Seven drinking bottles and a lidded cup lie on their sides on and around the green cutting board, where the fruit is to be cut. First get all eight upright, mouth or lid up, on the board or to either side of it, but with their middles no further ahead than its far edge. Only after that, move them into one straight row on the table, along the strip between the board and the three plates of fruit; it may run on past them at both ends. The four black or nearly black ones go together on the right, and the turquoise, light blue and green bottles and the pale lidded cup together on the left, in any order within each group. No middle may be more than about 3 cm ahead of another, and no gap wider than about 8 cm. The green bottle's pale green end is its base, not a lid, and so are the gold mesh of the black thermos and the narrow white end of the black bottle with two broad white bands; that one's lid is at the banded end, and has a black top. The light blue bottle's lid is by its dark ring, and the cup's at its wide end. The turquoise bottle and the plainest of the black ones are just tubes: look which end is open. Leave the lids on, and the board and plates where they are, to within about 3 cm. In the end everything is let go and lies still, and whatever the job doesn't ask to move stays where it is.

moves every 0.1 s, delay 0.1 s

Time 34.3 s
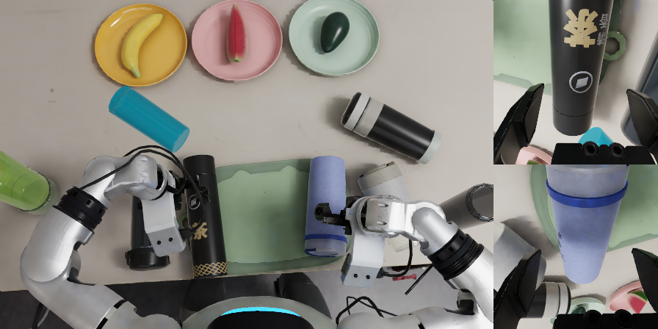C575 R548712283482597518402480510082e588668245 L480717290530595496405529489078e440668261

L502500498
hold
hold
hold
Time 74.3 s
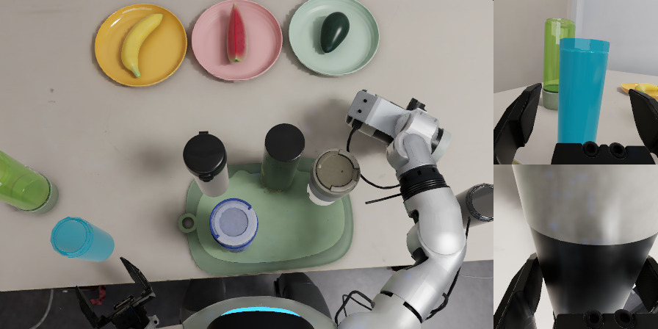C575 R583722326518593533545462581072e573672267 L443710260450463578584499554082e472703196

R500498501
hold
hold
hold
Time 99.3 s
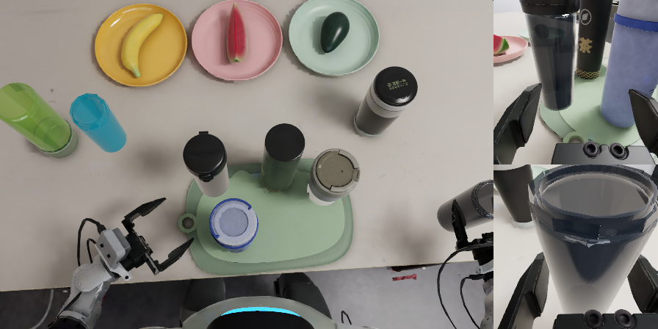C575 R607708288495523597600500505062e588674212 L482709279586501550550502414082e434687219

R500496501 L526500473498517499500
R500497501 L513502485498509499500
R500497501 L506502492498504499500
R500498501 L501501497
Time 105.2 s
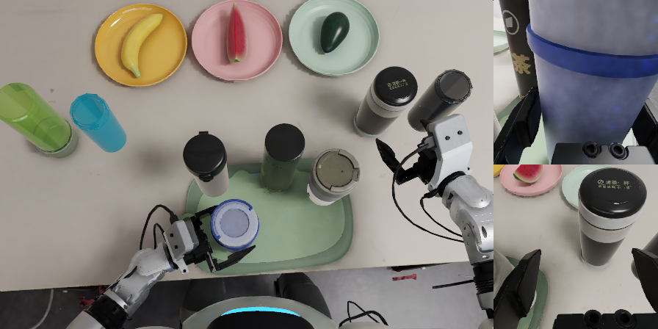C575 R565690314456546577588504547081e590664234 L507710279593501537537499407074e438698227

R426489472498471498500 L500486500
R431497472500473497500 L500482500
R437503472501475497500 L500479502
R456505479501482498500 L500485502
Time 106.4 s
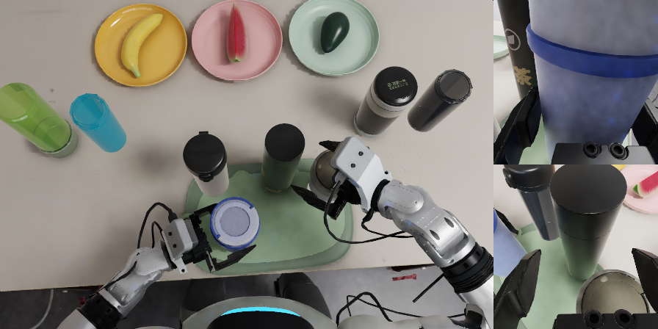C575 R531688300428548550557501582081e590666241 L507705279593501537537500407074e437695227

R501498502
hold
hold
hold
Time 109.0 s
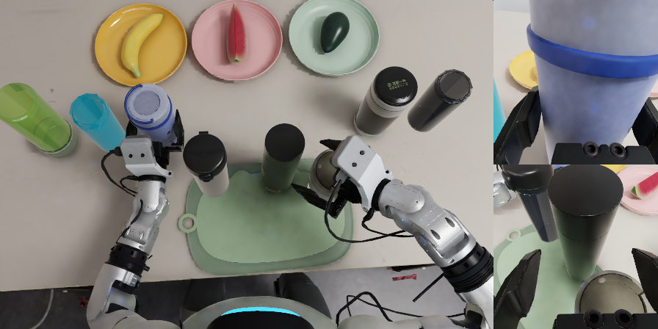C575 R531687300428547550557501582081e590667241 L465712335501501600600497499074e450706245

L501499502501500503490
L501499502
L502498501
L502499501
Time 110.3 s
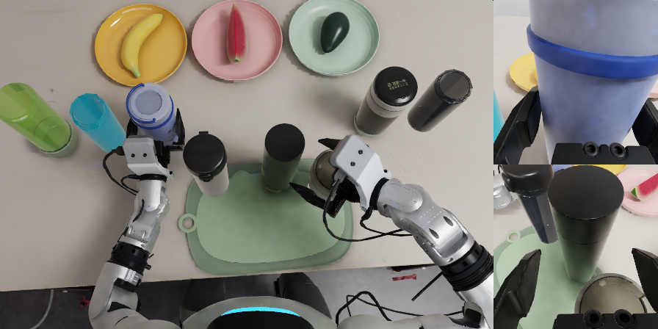C575 R529687301427546550557501582081e589668242 L465711335501500600600500499077e451706246

R483519512 L498505499
R484518513 L498505488
R484517512 L498505478
R486515512 L499501465
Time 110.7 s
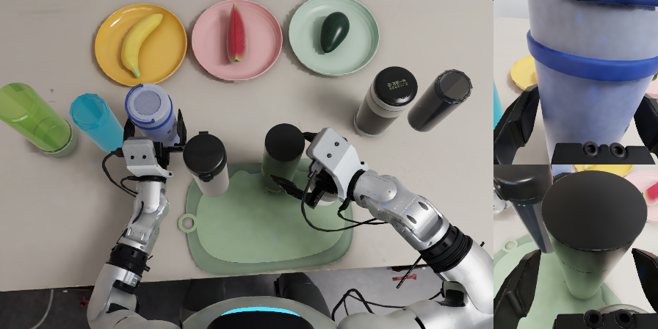C575 R523692305427546550557501582081e586674250 L465712333501501600600500499082e450706244

R488513511 L501498459500502499500
R493508506 L500497465500506500500
R498504503 L501494476501509501500
R499500500500500499460 L500496484499516502500
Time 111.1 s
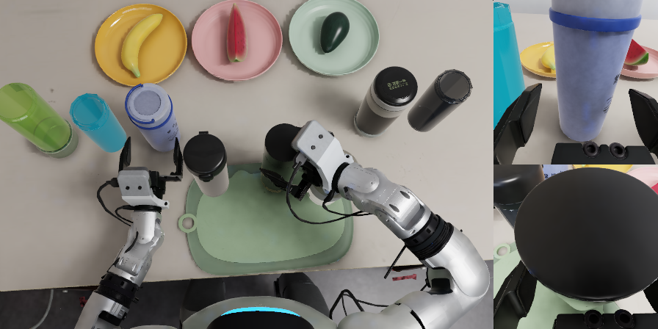C575 R519696309428547551558502581081e583678255 L464712320504502600600502496082e444704233

R499499500500500499460 L499499484496522503500
R498499499500499500460 L500499482494527503500
R499499499500499500460 L502498480493529503500
R499499499500499500460 L505497478493531503500
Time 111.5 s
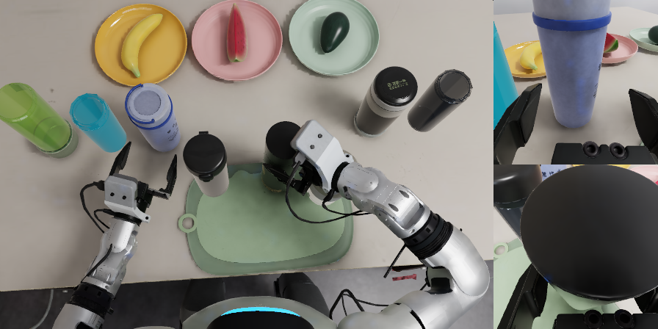C575 R519696309429548551558501581063e583678255 L465711313537509593592507463082e437695230

R499499499500500500460 L508495477493532502500
R499493499 L513491477492533502500
R499487499 L518487478492534501500
R499483499 L522485480492533500500
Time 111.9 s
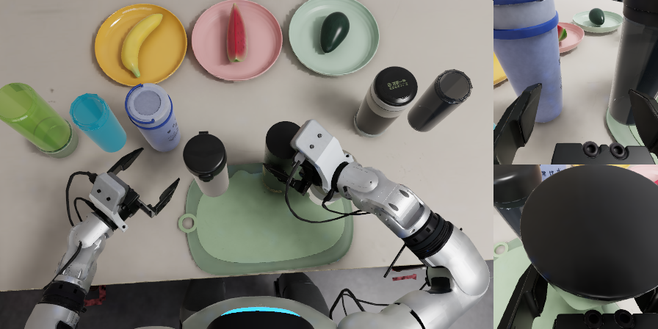C575 R519696309429549551559501581063e583677255 L470708306567517572572507431082e433688231

R498479501502499502490 L522485482492531499500
R498483501502499502490 L515491485492522500500
R499489502 L509494489493515500500
R500493502 L503498494495507499500
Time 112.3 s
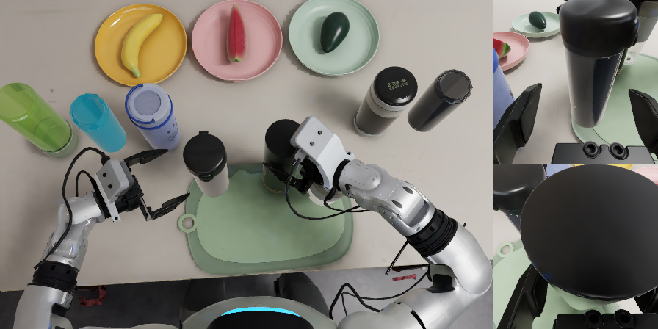C575 R519693308429550549558501582063e583675256 L479702300589521540541502409082e432684237

R499493502503500502490 L499499499497502499500
R499492502503500502490 L496501501
R499493503503501502490 L496500501
R499495502 L496499502
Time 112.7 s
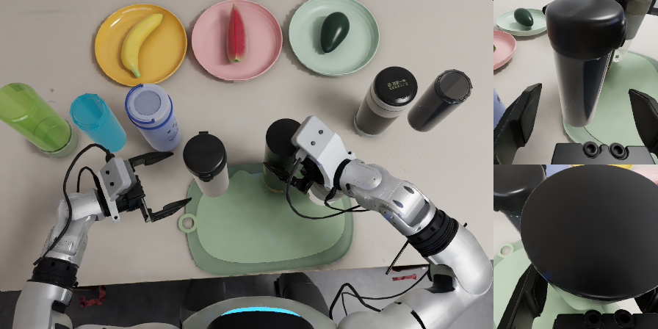C575 R519692309429549550558501582063e583675256 L479702300590522537538501407082e432684238

R499497501 L496499502
R499498500 L497499502
L498499501
hold
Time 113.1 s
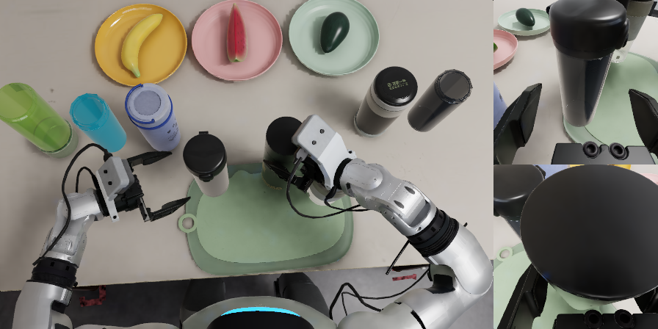C575 R519691309428548551558500581063e583675256 L479702300590522538539500408082e432684238

hold
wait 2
R504500509499505500490
R507500518500511500490
R519500534500521500490
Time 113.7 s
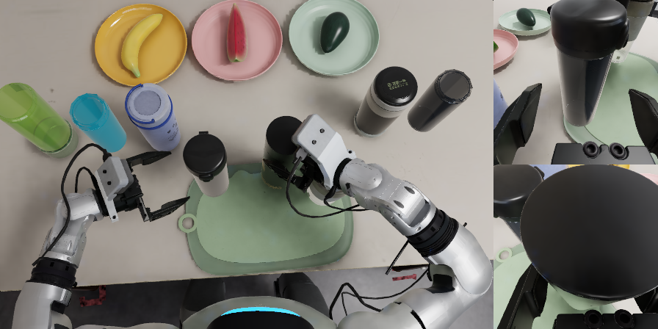C575 R519690311430547554562501579063e582675257 L478702300590522538539500408082e432683238

R529501544500529499490
R540500548499535499490
R548500548499539499490
R547501541499537499490
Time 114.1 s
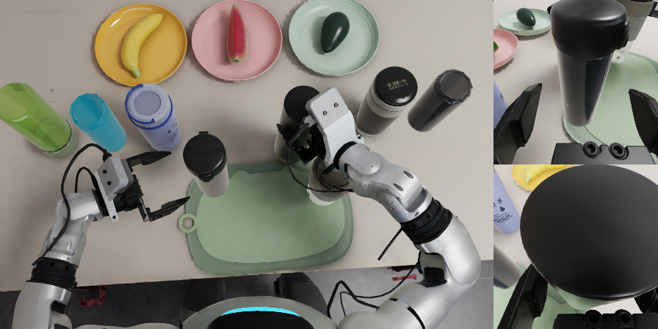C575 R531691327457548576587501549063e579677260 L478702300590522538539500408082e432683238

R544500535500534500490
R532503525501526500490
R523507518501519499490
R513511510502511499490
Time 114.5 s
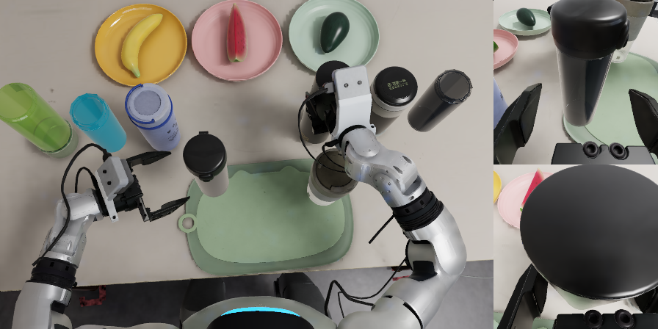C575 R542693336482549585598502519063e576679262 L478702300590522538539500408082e432683238

R508516505501506498490
R504511502501502497490
R501502502
hold
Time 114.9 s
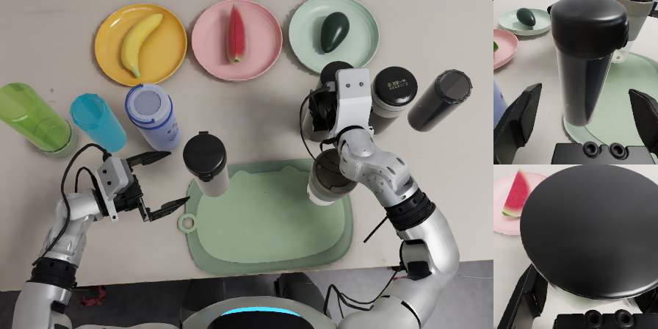C575 R545698337489549587599502512063e575682262 L478702300590522538539500408082e432683238

hold
hold
hold
hold
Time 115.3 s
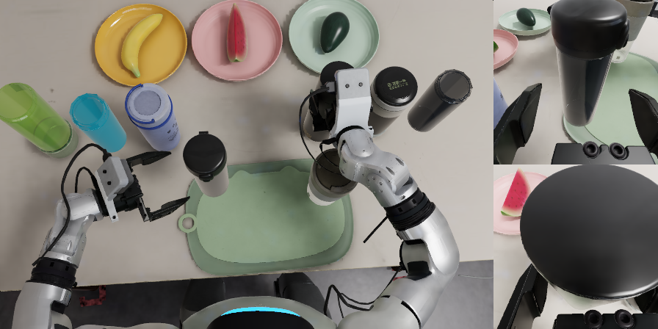C575 R545698337489548587599501512063e575682262 L478702300590522538539500408082e432683238

hold
hold
hold
hold
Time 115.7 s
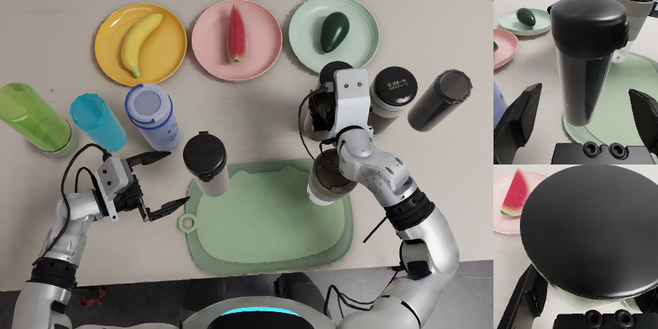C575 R545698337489549587599500512063e575682263 L478702300590522538539500408082e432684238

R500499501500501500520 L509503504
R500499501500501500520 L519505507
R500500500500500501517 L528508509
R500505498 L530510508
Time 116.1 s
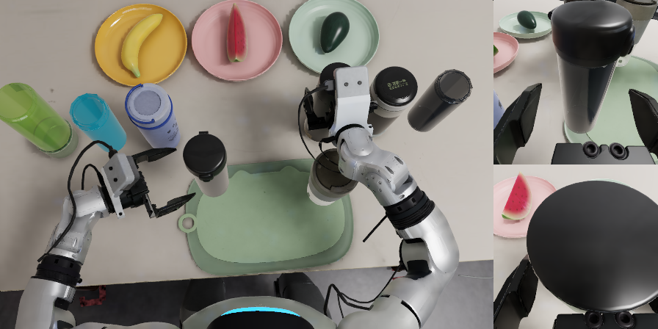C575 R545696338490547588599500512081e576681262 L483703302590521539540500408082e433686240

R502500489 L529510508
R503494479 L527510508
R502486466500499500500 L525509508
R500480459 L523508507
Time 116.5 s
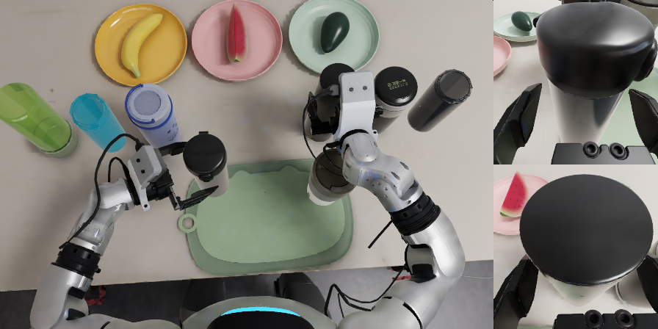C575 R547694333491547588599499510081e579681259 L493705306590521538539499408082e436690244

R502481463505496498500 L514506504
R503485470508493497500 L507504501
R517486479510496497500 L503502500500500500460
R529482485510499497500e515497466 L503500500501501500460
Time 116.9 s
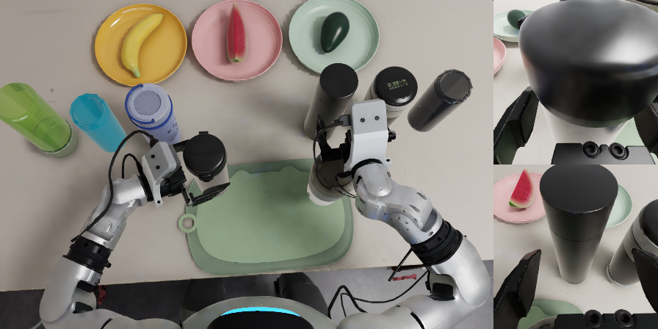C575 R550689321489542590599495515081e585679249 L495706307590522539540499408069e438691246

R543483491505505503500e513493468 L503500499501501500460
R551485494499509508500 L503500499501501500460
R545488496496510511500 L502500499501501500460
R531493496494508512500 L502500499500501500460
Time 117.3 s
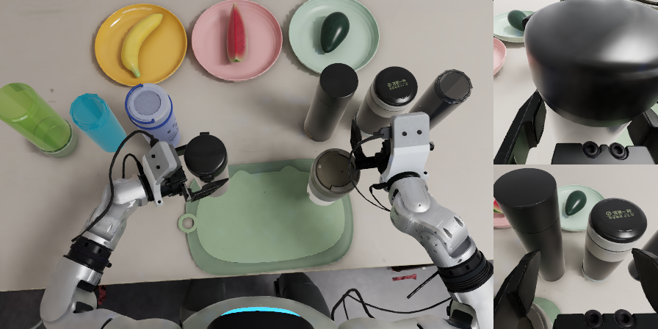C575 R564685319494539592600498507081e589676240 L496706307590521539540499408065e438691247

R514498497496504508500 L502494499
R507502498497502504500e499506501 L501488500
R503505498e498510502 L500483500
R503505498 L499480501
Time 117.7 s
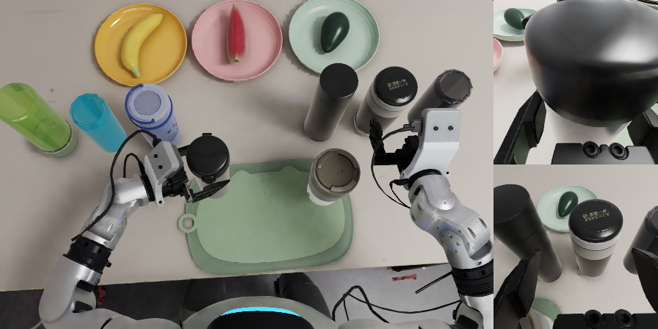C575 R568684318493542591600509504081e590675238 L496705306590523537539499408065e437690247

R505502499 L500485501
R503504499 L500490501
R502504500 L500493502
R501504499 L499494502
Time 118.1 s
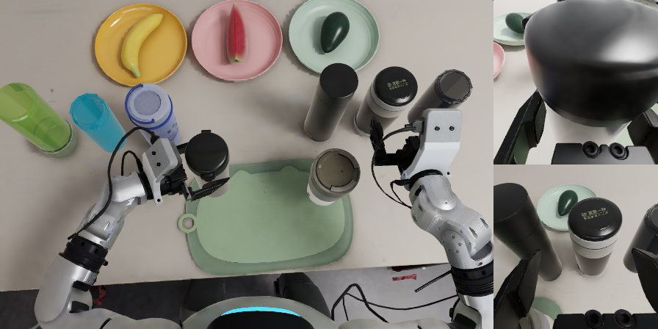C575 R569683318494542591600508503081e589676238 L496703306590523537539498408066e437689247

R501503499 L499494502
L499494502
L499496501
L500497501
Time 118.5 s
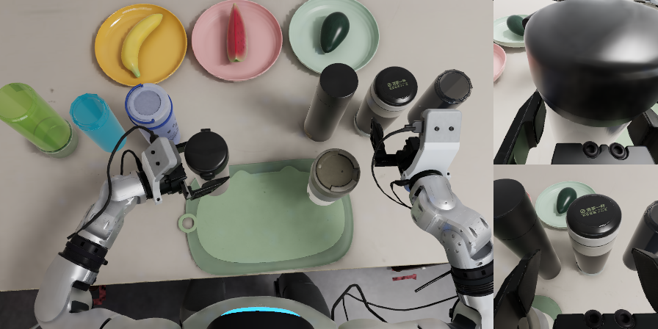C575 R569684318494543590600507503081e589676238 L496702307590522538539499408066e437689247

hold
hold
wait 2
L506500507501498500490
L512499515501496500490
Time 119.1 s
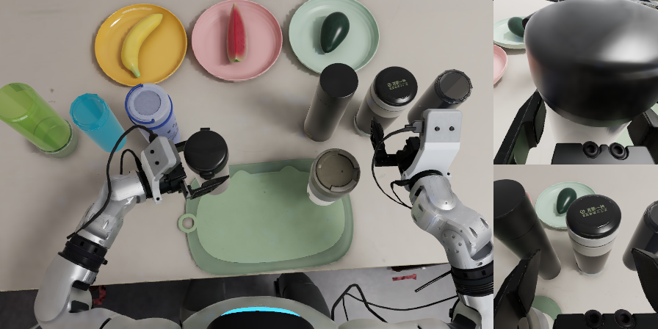C575 R570684318495543590600508502081e589676238 L496700308590521539540500408066e438690249

L524501528500492500490
L530506538498488501490
L539507546498484501490
L541510550497480503490
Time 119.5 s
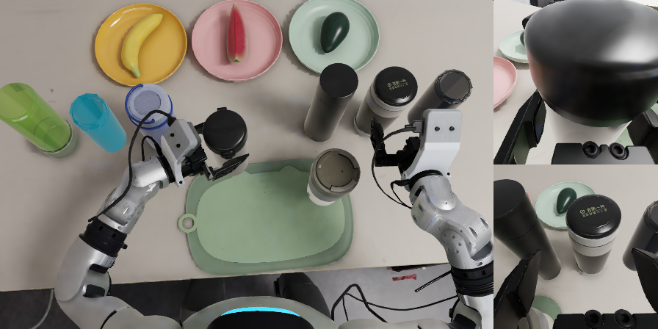C575 R570684318495543590600508502081e589676238 L506698318586518547548500412066e444692256

L539512546498479503490
L534514540498480504490
L523519528499484504490
L516521519499489504490
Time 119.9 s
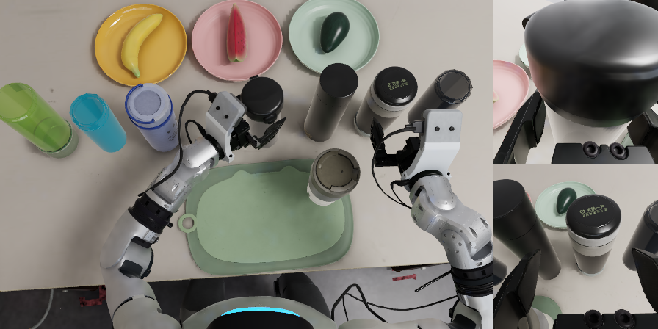C575 R570684318495543590600508502081e589676238 L520701332573520565567497426066e458695266

L508521510500494503490
L507518505501498502490
L504510501502500502490
L505505499
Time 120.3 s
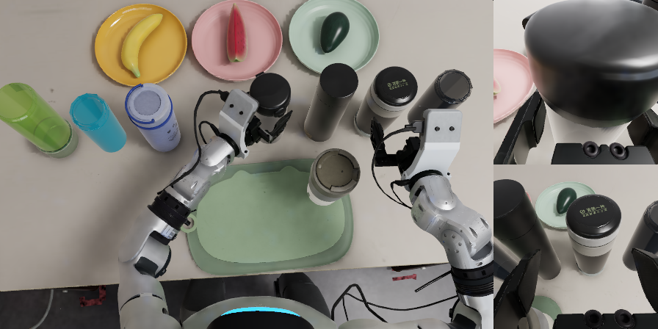C575 R570684318495543590600508502081e589676238 L522707337566522572574497432066e464697267

L505501497
L505501497
L505501497
L505501497
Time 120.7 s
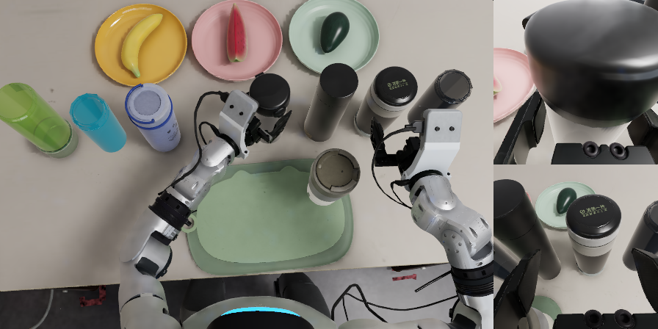C575 R570684318495543590600508502081e589676238 L522708337566522572574498433066e465697267

L505501498
L504501498
L502501499
hold
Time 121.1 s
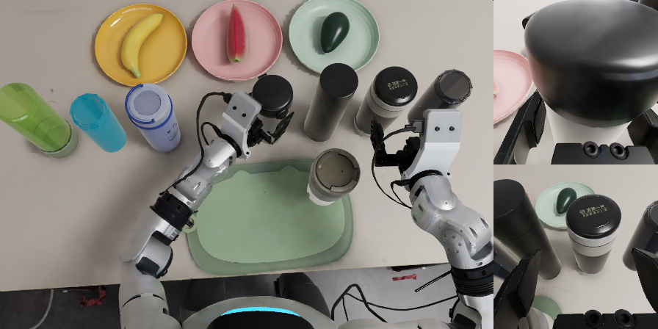C575 R570684318495543590600508502081e589676238 L523708336567522571573499432066e465697267

hold
L500501500500500500518
L500501500500499500518
L500501500500499500515
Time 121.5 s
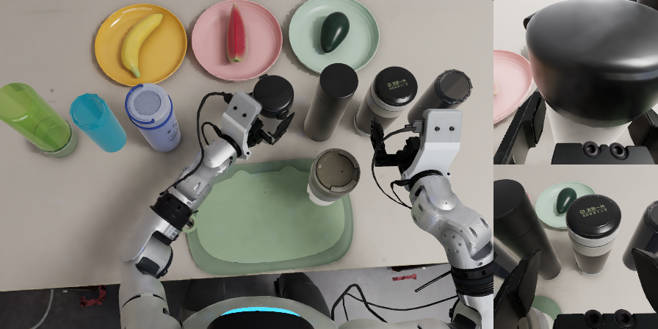C575 R570684318495543590600508502081e589676238 L523708336567522571573499431080e465698267

hold
hold
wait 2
L493498493
L487496486
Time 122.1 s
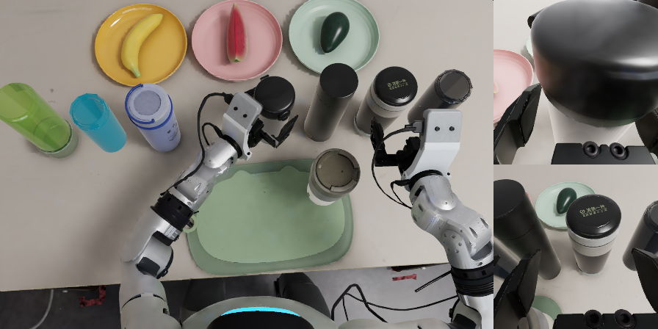C575 R570684318495543590600508502081e589676238 L522708336567522571573500432082e463698265

L478492475
L473488469
L479491465502503497500
L488495465503505495500
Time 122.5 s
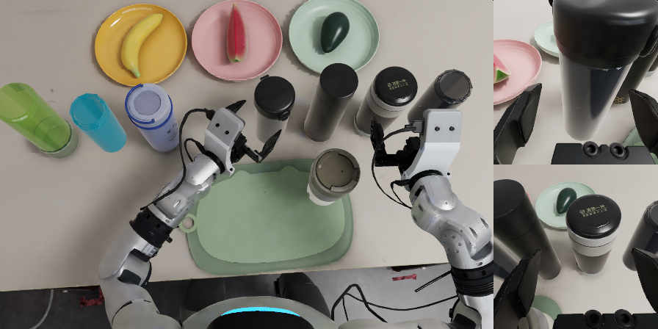C575 R570684318495543590600508502081e589676238 L514708328566523572574501432082e455700260

L503503462505509493500
L511506459506512493500
L527510453507516493500
L538511448507520492500
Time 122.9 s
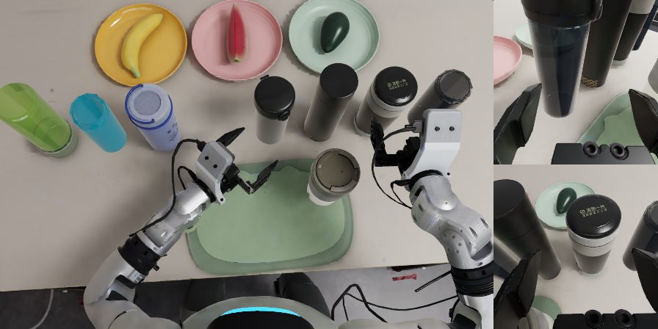C575 R570684318495543590600508502081e589676238 L515710314574515565566498425082e450703250

L542510450507519492500
L539511453506518494500
L528510464504513496500
L520509473502509497500
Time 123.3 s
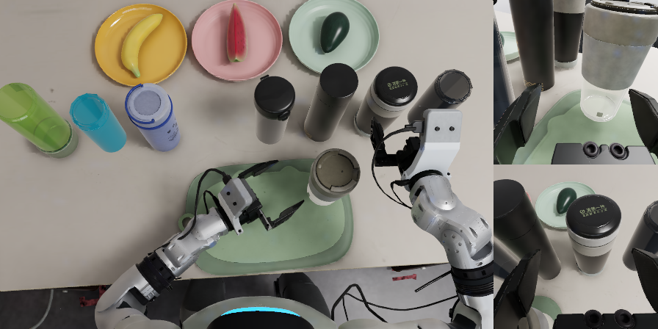C575 R570684318495543590600508502081e589676238 L530713296589502546546500411082e454708245

L510507485500505499500
L505505492
L502503495
L501503497
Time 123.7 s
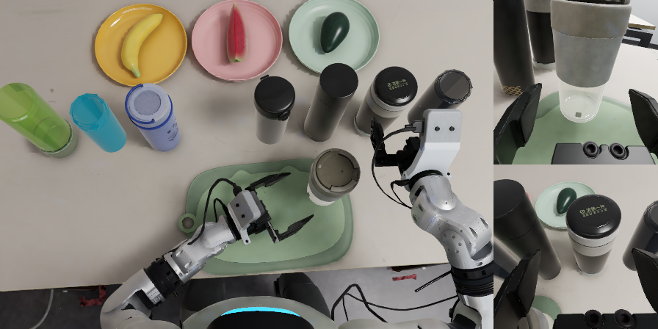C575 R570684318495543590600508502081e589676238 L532714293590501543543500410082e456709244

L501503497
L501503497
L500503498
L500502499
hold
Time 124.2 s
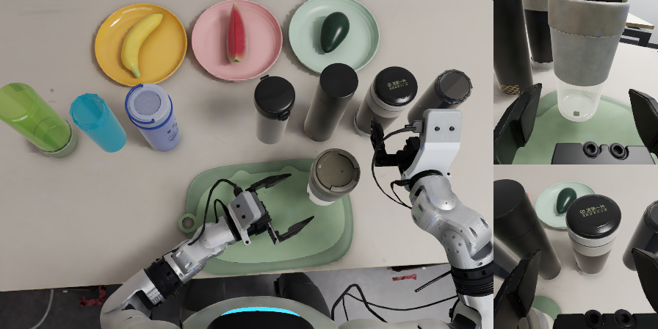C575 R570684318495543590600508502081e589676238 L532714293591501542543500409082e456710245

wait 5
L510500504
L519500509
L527501513
L527504515
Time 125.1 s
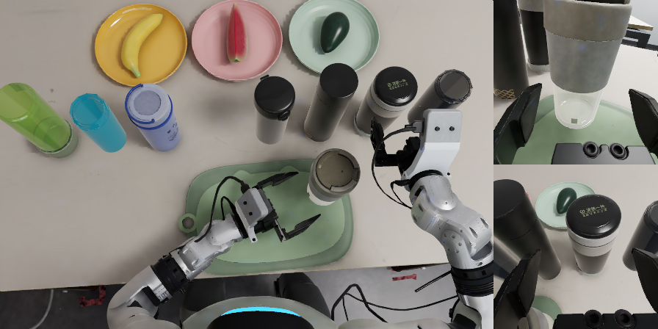C575 R570684318495543590600508502081e589676238 L538714295591500542542499409082e460710247

L526504514
L524504514
L521504512
L520502511
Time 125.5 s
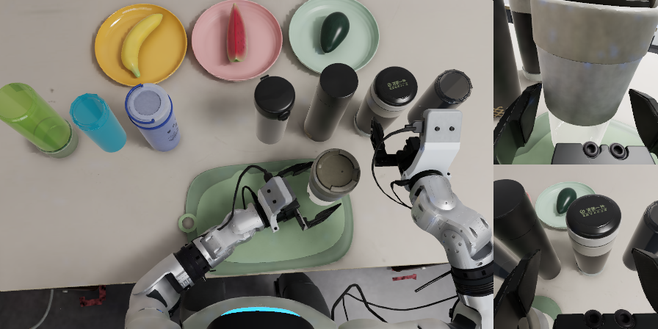C575 R570684318495543590600508502081e589676238 L547715299591502542542498409082e469711251

L512500506
L505499503
L501498501502500500460
L501497501502500500460
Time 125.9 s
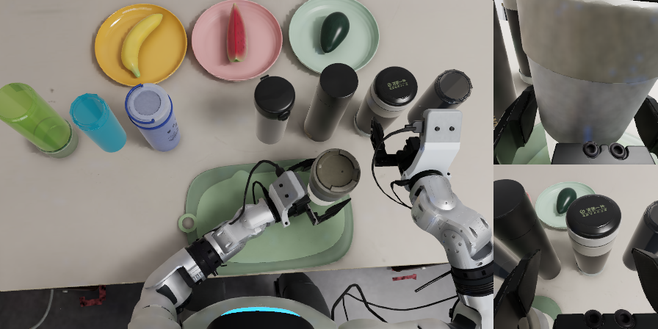C575 R570684318495543590600508502081e589676238 L550716301590502543543498410079e472710253

L501497500502500500460
L501498500501500500460
L502498500501500500460
L501492500
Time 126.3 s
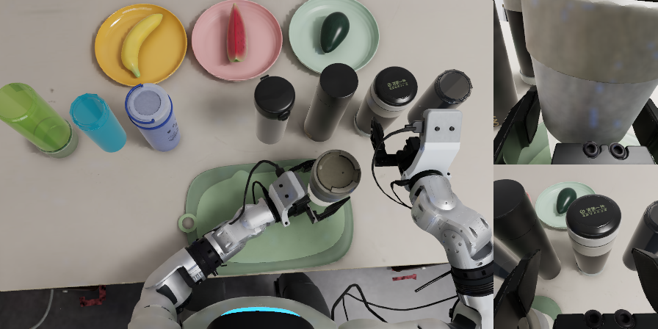C575 R570684318495543590600508502081e589676238 L550716301590502543543499410076e472710253

L501486500
L500481500
L501477500501501497490
L501478500501501495490
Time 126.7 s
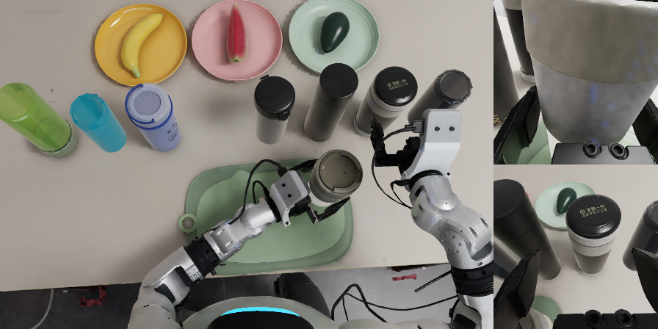C575 R570684318495543590600508502081e589676238 L550715301590506543543501410076e471710254

L501483501502500495490
L500488501502500496490
L500489501502500496490
L500489501502500496490
